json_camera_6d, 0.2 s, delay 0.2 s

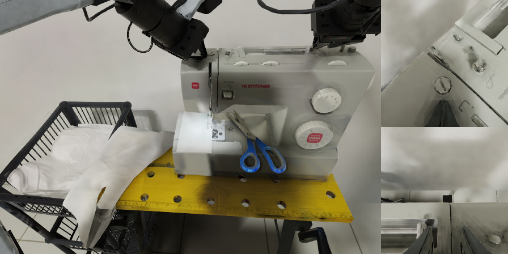R 268 -171 458, 11 15 98, 99 1 -11, 26. L 23 -152 473, 59 18 79, 64 49 -59, 0. Camera 498, -6 -74 -67
{"right": {"position": [0.268, -0.171, 0.458], "rotation": [0.030, -0.989, 0.146, 0.994, 0.014, -0.111], "gripper": 0.026}, "left": {"position": [0.023, -0.152, 0.473], "rotation": [0.496, -0.852, -0.170, 0.641, 0.491, -0.589], "gripper": 0.000}}

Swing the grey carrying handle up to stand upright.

{"right": {"position": [0.268, -0.165, 0.474], "rotation": [0.034, -0.991, 0.129, 0.994, 0.020, -0.104], "gripper": 0.025}, "left": {"position": [0.020, -0.127, 0.489], "rotation": [0.545, -0.834, -0.085, 0.643, 0.481, -0.596], "gripper": 0.000}}
